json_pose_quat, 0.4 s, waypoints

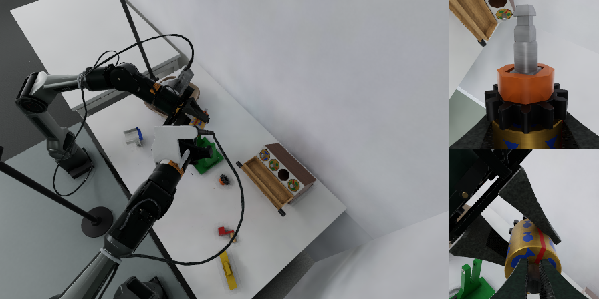R 330 -101 371, 74 59 -33, 67 -71 23, 12. L 373 -69 350, 45 -76 -47, 54 -19 82, 40. Camera 187 -437 902, 30 41 -86, 80 -60 -1
{"right": {"position": [0.330, -0.101, 0.371], "rotation": [0.122, -0.731, -0.364, -0.564], "gripper": 0.012}, "left": {"position": [0.373, -0.069, 0.350], "rotation": [0.511, 0.772, 0.377, 0.039], "gripper": 0.040}}

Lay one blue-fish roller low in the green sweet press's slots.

{"right": {"position": [0.330, -0.102, 0.371], "rotation": [0.123, -0.730, -0.363, -0.566], "gripper": 0.040}, "left": {"position": [0.371, -0.069, 0.352], "rotation": [0.511, 0.773, 0.374, 0.038], "gripper": 0.029}}
